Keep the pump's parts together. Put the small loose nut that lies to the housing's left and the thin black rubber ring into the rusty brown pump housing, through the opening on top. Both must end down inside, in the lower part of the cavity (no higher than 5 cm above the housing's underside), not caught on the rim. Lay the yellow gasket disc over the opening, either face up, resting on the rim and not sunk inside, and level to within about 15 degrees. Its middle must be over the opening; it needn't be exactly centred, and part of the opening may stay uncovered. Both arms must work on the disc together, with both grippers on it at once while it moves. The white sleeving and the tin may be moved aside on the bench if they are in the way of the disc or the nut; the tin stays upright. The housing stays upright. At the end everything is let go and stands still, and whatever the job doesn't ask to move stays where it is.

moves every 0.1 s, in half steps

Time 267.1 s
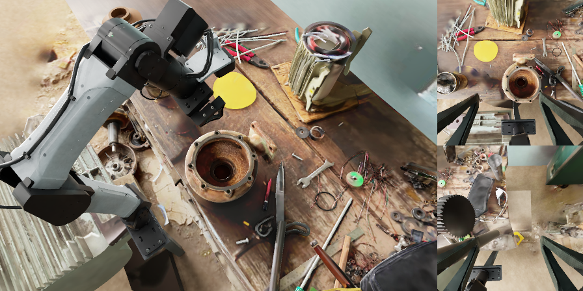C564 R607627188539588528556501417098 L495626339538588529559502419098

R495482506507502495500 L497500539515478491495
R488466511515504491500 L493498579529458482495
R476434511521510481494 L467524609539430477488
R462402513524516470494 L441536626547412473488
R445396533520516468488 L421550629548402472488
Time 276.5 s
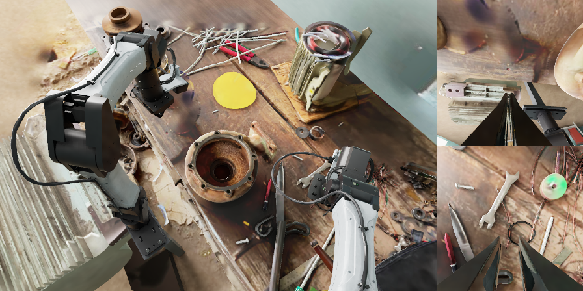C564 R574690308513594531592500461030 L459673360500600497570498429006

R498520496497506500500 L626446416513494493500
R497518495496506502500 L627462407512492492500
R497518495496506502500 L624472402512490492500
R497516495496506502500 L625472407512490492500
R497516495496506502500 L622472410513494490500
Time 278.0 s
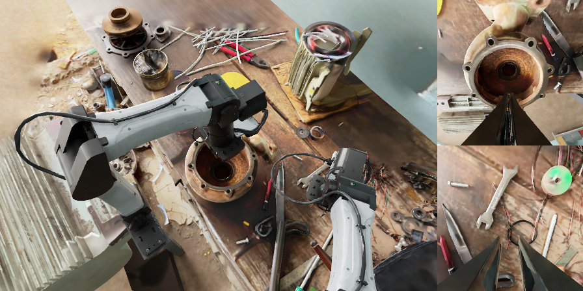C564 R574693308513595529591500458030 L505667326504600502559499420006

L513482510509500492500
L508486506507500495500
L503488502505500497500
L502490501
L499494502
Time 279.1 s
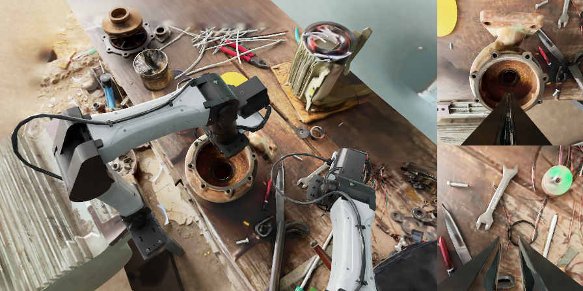C564 R574694308513595529591500458030 L509665329512599509560500420006

R498530509 L534578522513500480500
R500528510 L522598515508500486500
R500522513505500497500 L520602513507500488500
R501522511 L517594511506500492500
R502522507503500500500 L509594507502500497500
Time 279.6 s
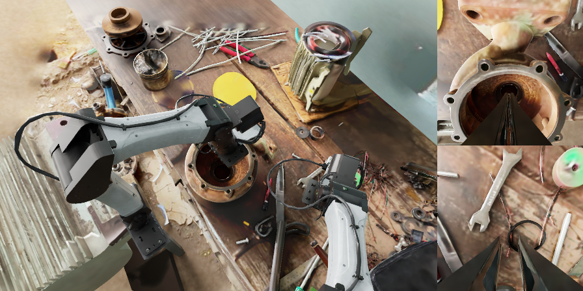C564 R573700307514595529591500458030 L511681330518597513560500420006

R500520503 L502582501499500504500
R500518500500500500500 L491576495495500509500
R500514500 L489556494495500509500
R500514497 L489542494495500506500
R498514496497500500494 L489534494495500506514
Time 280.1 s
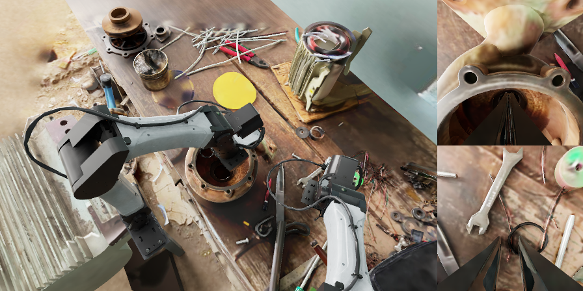C564 R573700308514594531591500458030 L512687331518597514560500420006

R498514496497500500494 L486534492494500508511
R499514494496500502488 L485536490495500509507
R501514493496500502488 L485536490495500509500
R502512491496500502489 L486530492494500508500
R502512491496500502492 L492516494
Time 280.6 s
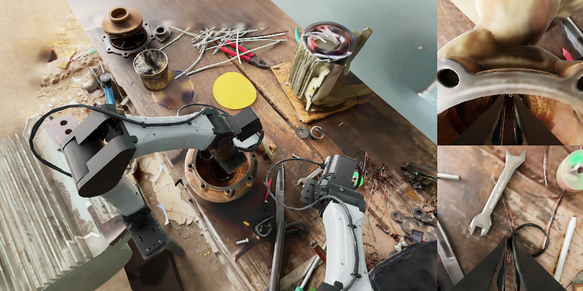C564 R573700309514594532591500458009 L510691330515598512560500420017

R500512490496500502493 L498504499
R497512490495500503495
R497512490495500503495
R497512490
R497512490
R494506482492500504504 L474486484493500512500
R491498475488500506500 L449468467487502523500
R486472473485498506500 L450418470488502521500
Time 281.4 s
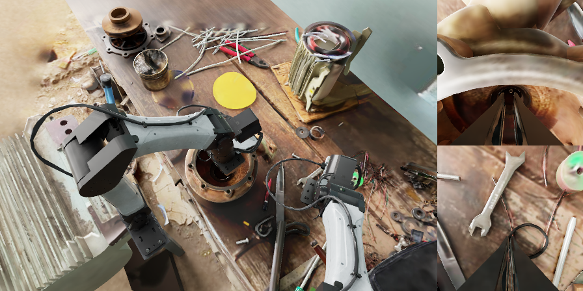C564 R573700309514594531591500458005 L507691328509599508560501420017

R480446471484496508500 L463366479492502514500
R467404474487490507500 L494332518502502494500
R459366488495484503500 L502330545508500483500
R452326518513480500500 L499374588511508480513
R442298541525476497500 L500412620512518479513
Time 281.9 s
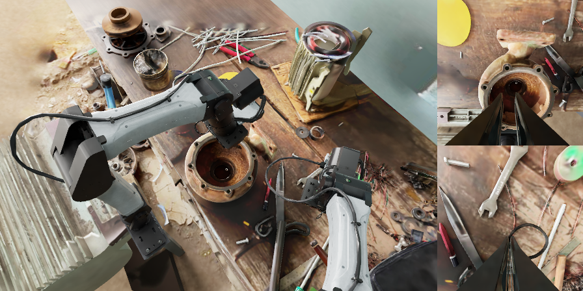C564 R569691305510597522593499462005 L509665339518597515562501421025

R420300556535472495500 L505458639509536479517
R403310564542470492500 L517488646508552481510
R371350556539468495500 L524506644506562479516
R350372554538466497500 L532504646508566473511
R339384551537464499500 L537496649511566470516
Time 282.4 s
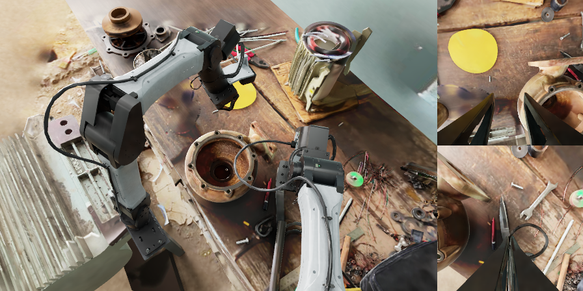C564 R547678314508595531598499480005 L507667370528595510544496410051

R338394550538466500500 L536496651512564469510
R342400551540466501500 L535498653516556470514
R344400552540468501500 L528502648518548471509
R351394556542470502500 L511512596512536479508
R343394559542468508500 L497520549508526483500
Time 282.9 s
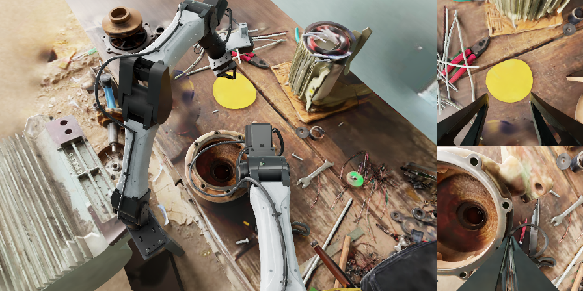C564 R526677317509593534600492496005 L510672402543589512522502403069

R329394564542464515500 L488520493499516492500
R321406562539462521500 L487518472495510493500
R378434541528474520500 L494504475495508493500
R455444531522490515500 L500474490502506491500
R500436533523500510500 L506452505510506487500
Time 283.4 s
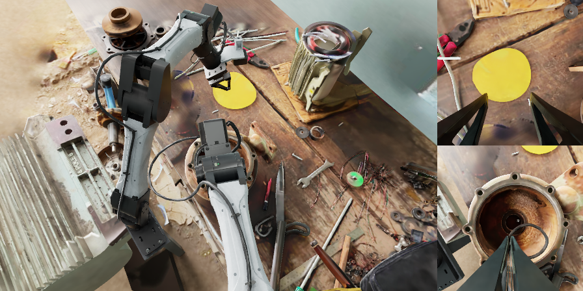C564 R501674321497591541599497513005 L507681398542591504519496402070

R502428532525500510500 L506452505510506487500
R495428532525500510500 L506452505510504487500
R492428532525498510500 L508452503509504489500
R494432526521498509500 L506456502507504491500
R497438520518498506500 L506468502506504492500
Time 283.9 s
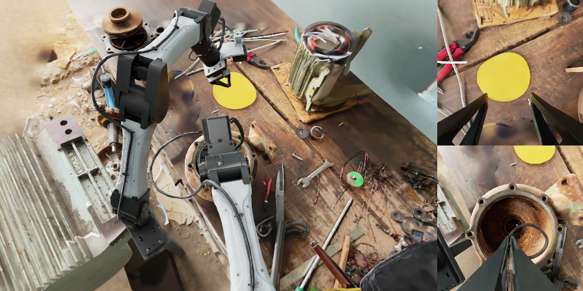C564 R501670325495588547599499513005 L508677399545589506517498401070

R498452512513500506500 L503482502
R498470503508500503500 L500492503
R498478496 L500496503
R499480494
R501486496
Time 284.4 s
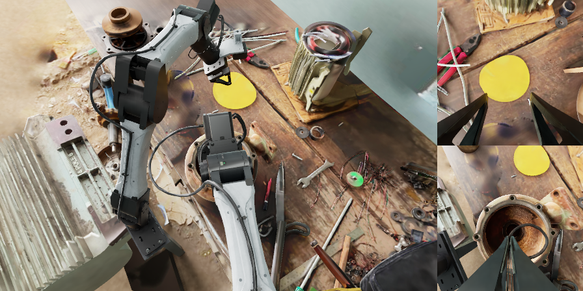C564 R501665326493586551599500513005 L508675399547588507516499401070

R501498496
R500510497
R500514497
R500514497
R500514497
R500512497
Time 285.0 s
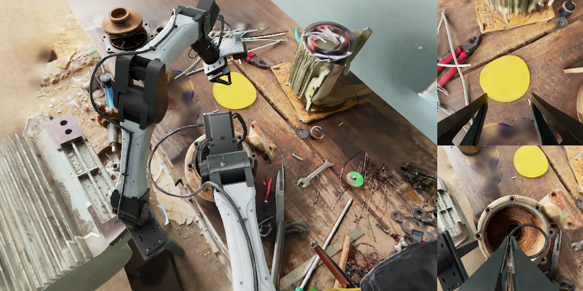C564 R501664326493585552599500513005 L508675399547588507516499401070

R501510498
R500508500
R500508500
R500506500
R500506500
R496514512503500500500
R493522522507500501500
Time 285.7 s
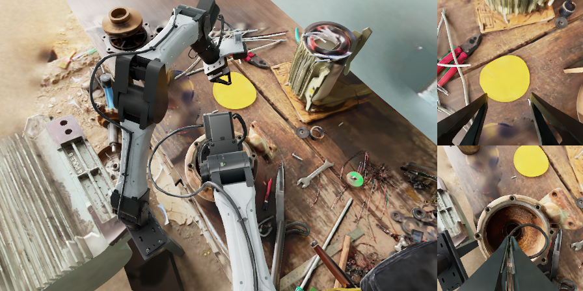C564 R501665326493585552599500513005 L508675399547588507516499401070

R491558521503500500500
R489588517496500499500
R489602514490498497500
R489608517485498496500
R492610517482498496508
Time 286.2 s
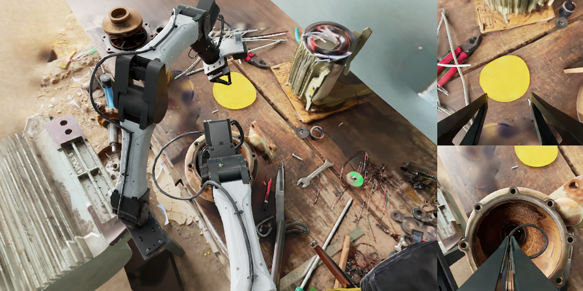C564 R501679328494588548599500513005 L508675399547588507516499401070

R492598517484498498500
R494560513491498498514
R493528509496498499507
R493508502498498499506
R494502498
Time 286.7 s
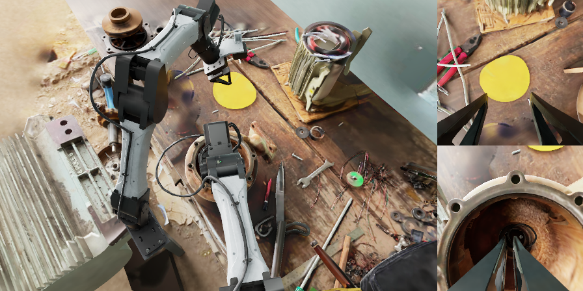C564 R501686330494589545599500513014 L508675399547588507516499401070

R493474489499500502500
R492438484505500504500
R487392474513502516500
R485348465522506527500
R489340443521510537510
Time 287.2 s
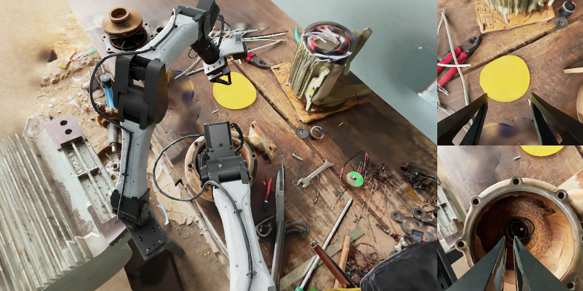C564 R500676325490587547599505512017 L508675399547588507516499401070

R497352433521514545510
R508404435513514538508
R518448448506512528500
R510476475504508518500
R499490492501504511500
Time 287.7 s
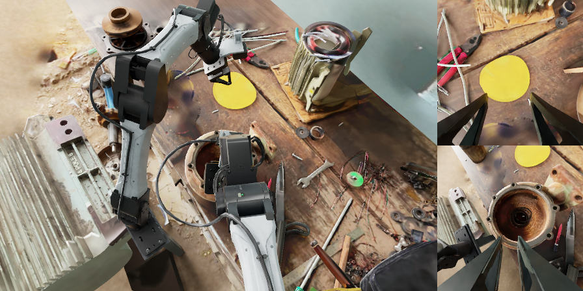C564 R502661313480582553598521505027 L508675399547588507516499401070

R493486502504502508500
R495482503505500507500
R496484505505500504500
R498484503505500504500
R498484503
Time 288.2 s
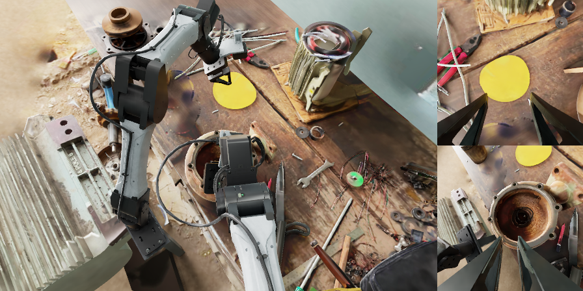C564 R501661313478582553597523505027 L508675399547588507516499401070

R499486502
R500486500
R502488501
R502494501
hold
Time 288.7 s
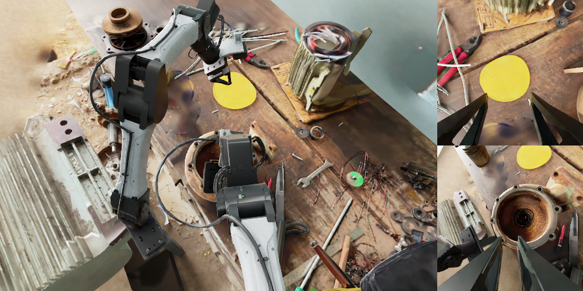C564 R501659313477581555597524505027 L508675399547588507516499401070

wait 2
R496496505502502507500 L529512505498498499500
R492492507503504512500 L560524512499496494500
R488488508504506521500 L602548510498500493494
R489486507504508527500 L640580501495506493494
R491486505504508531500 L652604498491508498491
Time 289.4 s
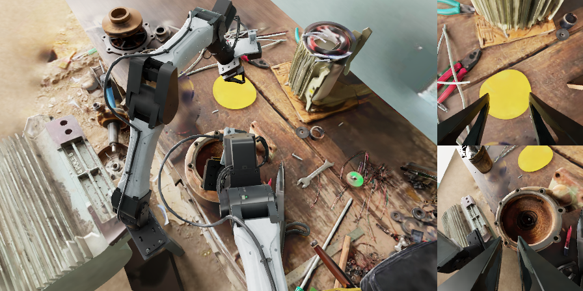C564 R500658315472577557594533502027 L523678400550586507513500401063

R492484507504510534500 L644608499493508502495
R492482507504510534500 L606602505498504506500
R489482507505508532500 L569598506498502512500
R488482506505508532500 L532588505498500512500
R488482506505508532500 L511580506498500512500
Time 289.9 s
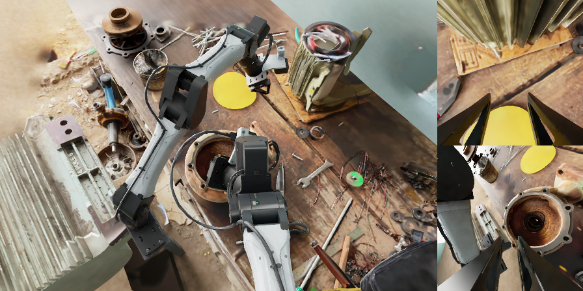C564 R500655316462570561586550496027 L541692401548588505508502400060

R489482507505510532500 L488574498497500513500
R491480508507510533500 L482572501496500512500
R491480508507510533500 L475570503496500512500
R493478509507508533500 L468572502494498513500
R491476511507508533500 L459566506494494513500
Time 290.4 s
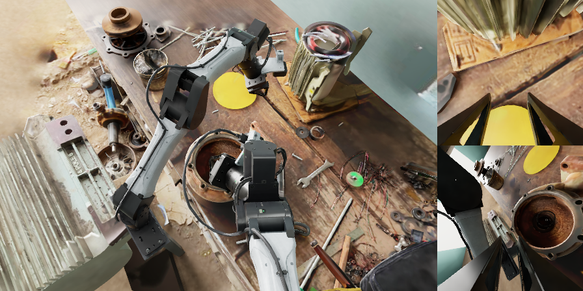C564 R500653316454560566575566491027 L539695402544590506508503400060

R491476511507508533500 L450558514496488512500
R491476508507508533500 L438546530495478509500
R491476508507508533500 L434532542497470508500
R493474509507510533500 L429516551499464504500
R493474509508510532500 L421514552499460504500
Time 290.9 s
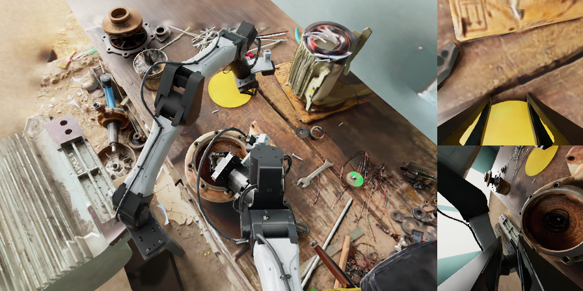C564 R499650318449549570560579488027 L529700407540591509521501402060

R492476514510510533500 L411516547498456509500
R491476518510510533500 L405516542496454512500
R488480528510510533500 L395518529492450517500
R484482536508510532500 L388520516488448521500
R479490542508510532500 L380522497483446528500
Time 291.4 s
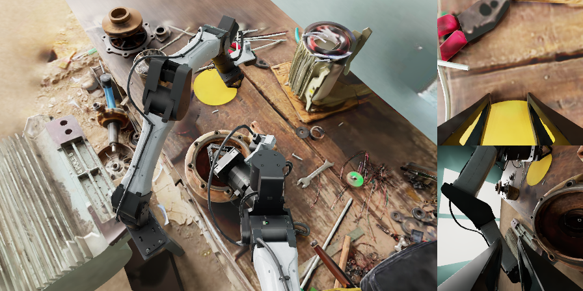C564 R499644321446535577542590488027 L514700414532593517546500411060

R474508546504510531500 L374522485478444531500
R470528550501508531500 L379520473478444531500
R468542554496508530500 L382518465476442530500
R464542555496508530505 L390514459481450524500
R464532555499510530505 L397514456487456520500
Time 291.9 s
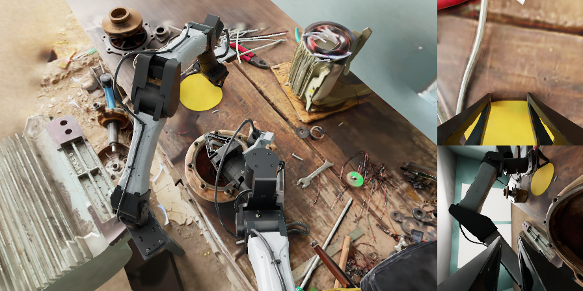C564 R495645328445524580523596487030 L496700412515597516570501429060

R467520558502512530500 L401512444492470514500
R469512562505514529500 L408510439498480509500
R472508564506516531500 L411510432499490507500
R473510563506516531500 L415512427499498504500
R473516563505516529500 L420512427
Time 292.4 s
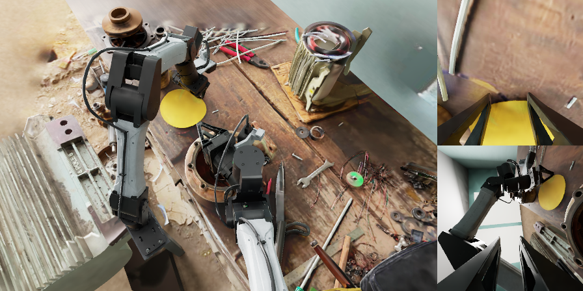C564 R491646336445513583504599488031 L479700399510599514578501437060

R474520561503516528500 L422512425
R474522559503516525500 L423512421498504503500
R472526554503514522500 L425512420498502503500
R474530546502512517500 L439514426493502502500
R477532538501510511500 L451514433492500501500
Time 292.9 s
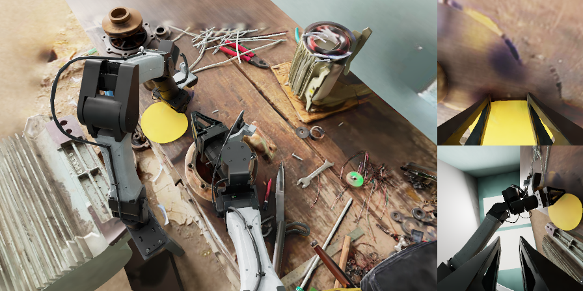C564 R486646343448504585490599489031 L465700384509599513579501438060

R485532529501508506500 L476496456493502499500
R489528524500508503500 L495480468495502496500
R491528521500508500500 L500442474504504488500
R491530518500506500500 L500412474513506480500
R491532518500506500500 L467394451523500475494
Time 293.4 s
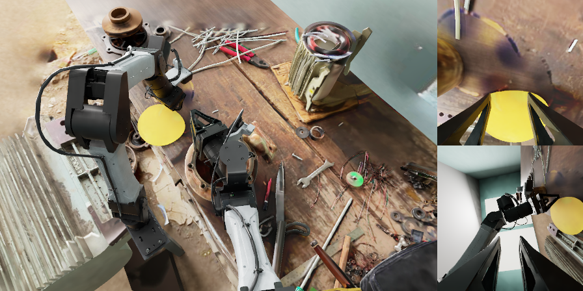C564 R486646344449503586488599489031 L464692383512598518579501438060

R491532518 L438398423527496473494
R490532515 L431432417517492478488
R494522508 L442456431512492484490
R499506504 L478490457503498490494
R503492502 L499514466496504492500
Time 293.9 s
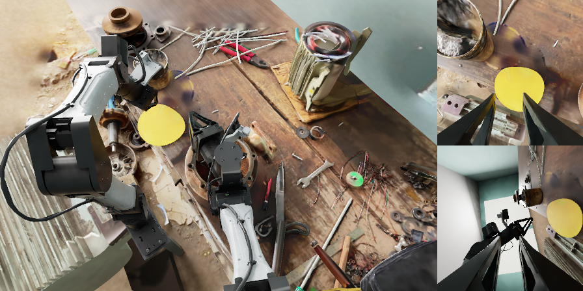C564 R485651346451504587488599489031 L450674374519591537584504446045

R502490501 L509520476492506494500
R503496500 L508520481492506494500
L506518482494504495500
L506518482494504495500
L505516484494502495500
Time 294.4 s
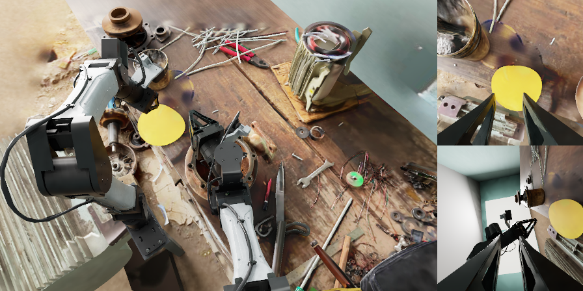C564 R485650346451503587487599490031 L451675372522591535583501445045

L503510490
L501504496
L500502497
hold
hold
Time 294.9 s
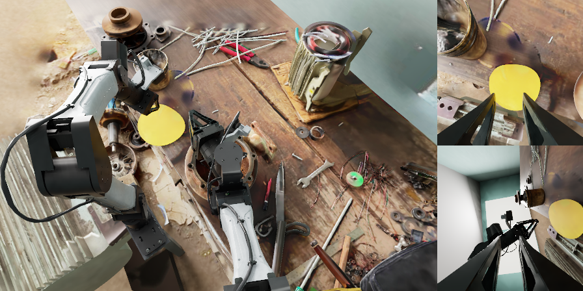C564 R485650346451503587487599490031 L451676371523591534583500444045

L503500515506490487500
L507496533510478472500
L497506546512462456494
L487512558513450442494
L472522554509442433495
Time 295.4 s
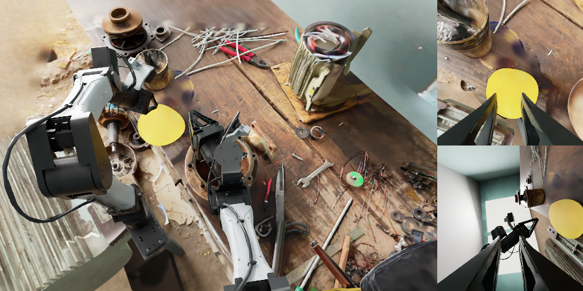C564 R485650346451503587487599490031 L449679373534585540590483460039

L467524551508440429500
L465514544508442425500
L465504538510444423500
L462494529511446422500
L459488519512450420500
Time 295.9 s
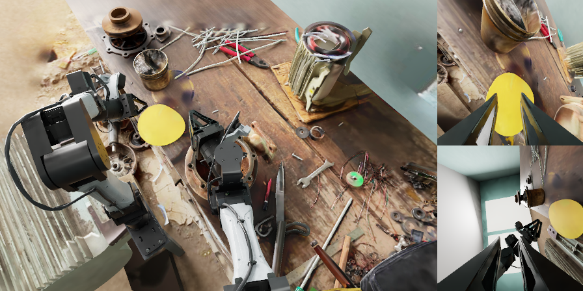C564 R485650346451503587487599490031 L440685375549567557582443496038

L459480506513454419500
L457474499516458418500
L460470486519464421500
L462470477522470423500
L465482464525474430500
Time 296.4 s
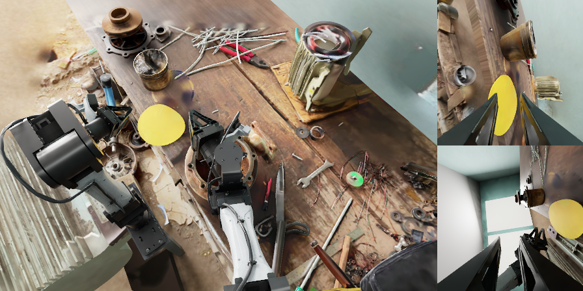C564 R485650346451503587487599490031 L431685369553538576543411514038

L464496456526478439500
L475528457519482451500
L483550466514488463500
L507558485509500476500
L520554498506508489500
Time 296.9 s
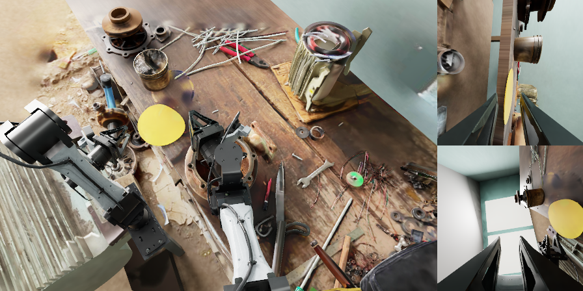C564 R485651346451503587487599490031 L429697359551519584508402518038

L535528510507516498500
L547514514507522501500
L556502516507526501500
L557502515506526499500
L547502512504522498500
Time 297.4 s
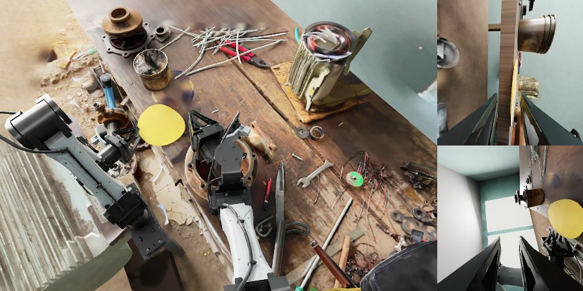C564 R485651346451503587487599490031 L438701361561518577510402515038

L537502509501518498500
L519498505501510498500
L508496503
L503496505504504501494
L502494507504504501494
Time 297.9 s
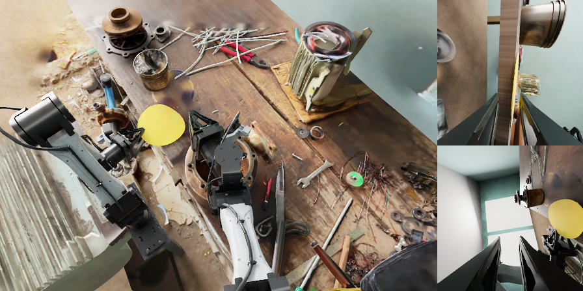C564 R485651346451503587487599490031 L441701361564518574509402517034

L502494507506504502488
L502494507506504502488
L501494508506504502488
L499494507506504502488
L499494507504502501489
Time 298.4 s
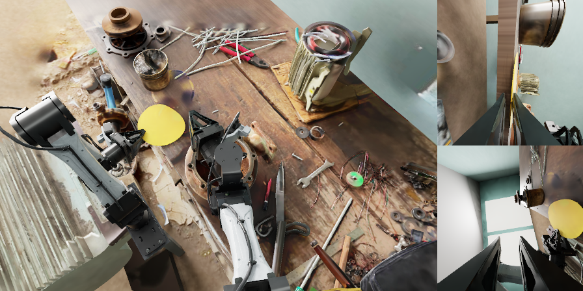C564 R485651346451503587487599490031 L441701361565517574509402515012

L499496504504502501492
L500498503502500501494
L499504502497498500495
L499508502494498501495
L498512499492496501500
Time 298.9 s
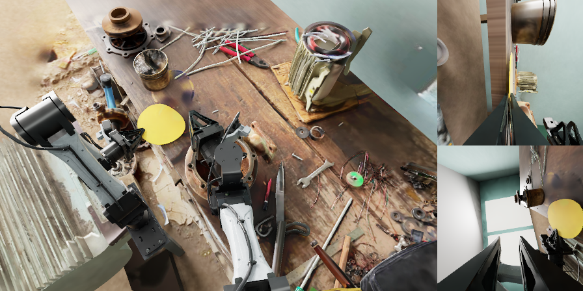C564 R485651346451503587487599490031 L441698362567514573509401510004

L498514499492496501500
L497514500492496501500
L503508492484496495504
L511502483477498487500
L513476480476498486500
L515454478477498484500
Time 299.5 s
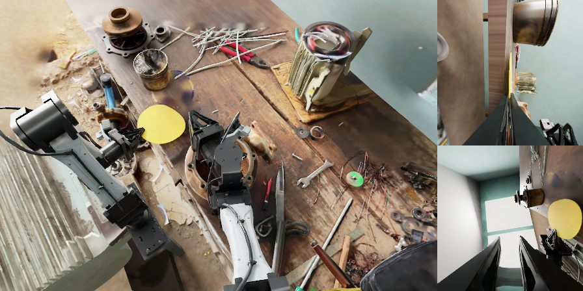C564 R485651346451503587487599490031 L441696361566517573507402516004

L518428481481502485500
L524410483487506484500
L536388490494516485500
L543372501500522487500
L548362507503528490500
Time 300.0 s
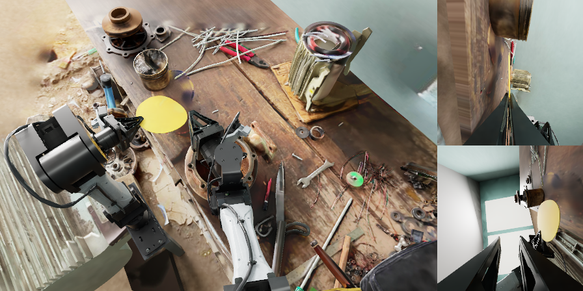C564 R485651346451503587487599490031 L445678362570521568509403521003

L552360508505530491500
L554364512507532491500
L556368514511534493500
L546390513513528493500
L533408510517522495500
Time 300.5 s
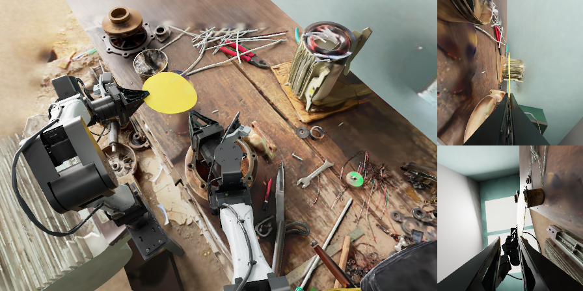C564 R485651346451503587487599490031 L454656367581521554515402515003

L520440501513514493500
L511454496512508492500
L507464495512506492500
L505466497512506492500
L504466495512506492500
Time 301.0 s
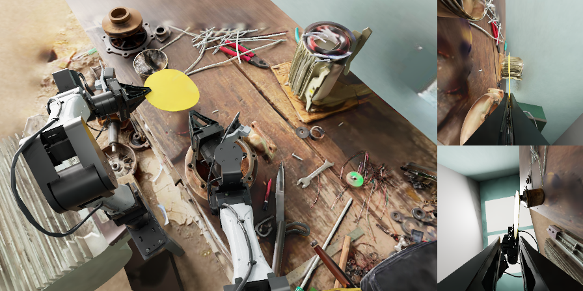C564 R485651346451503587487599490031 L455654367583521552516402515003

L504466498515506491500
L504468498515504491500
L502474497512504492500
L501480498509502495500
L500490500
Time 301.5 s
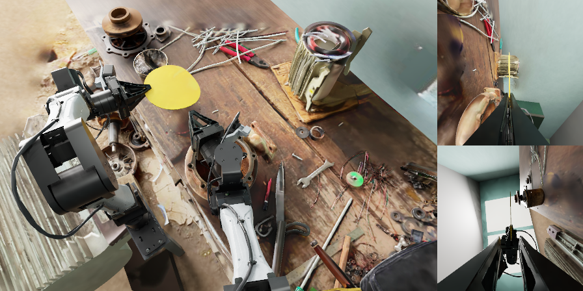C564 R485651346451503587487599490031 L456650367585516551512401511003

L497494500
hold
hold
L500504500
L500504500
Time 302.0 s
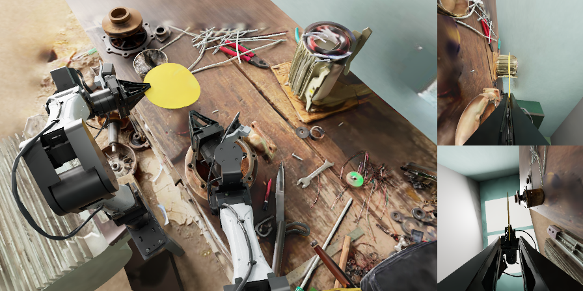C564 R485651346451503587487599490031 L456649367585514551512401508003

L500506500
L500508500
L501508498
L500508497
L500506497
